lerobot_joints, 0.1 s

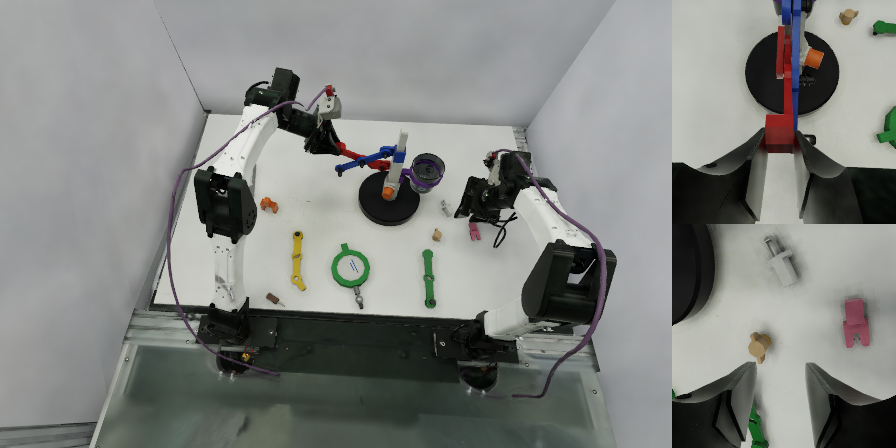R joints -4 89 64 -41 -14 6, 328 -289 106, 42 20 -89, -9 -96 -26, 42. L joints -13 124 124 -63 61 61, 440 74 233, 3 -90 -43, -100 -3 -1, 20. Camera -159 42 930, 47 3 -88, 6 -100 0
{"right_j1.pos": -4.2, "right_j2.pos": 88.6, "right_j3.pos": 63.5, "right_j4.pos": -40.9, "right_j5.pos": -13.6, "right_j6.pos": 6.4, "right_grip.pos": 44, "left_j1.pos": -13.1, "left_j2.pos": 124.0, "left_j3.pos": 124.0, "left_j4.pos": -63.4, "left_j5.pos": 61.1, "left_j6.pos": 60.8, "left_grip.pos": 21}

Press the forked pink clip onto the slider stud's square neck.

{"right_j1.pos": -5.0, "right_j2.pos": 100.7, "right_j3.pos": 75.7, "right_j4.pos": -53.7, "right_j5.pos": -8.4, "right_j6.pos": -5.4, "right_grip.pos": 44, "left_j1.pos": -13.2, "left_j2.pos": 124.3, "left_j3.pos": 124.4, "left_j4.pos": -64.3, "left_j5.pos": 61.5, "left_j6.pos": 61.0, "left_grip.pos": 0}
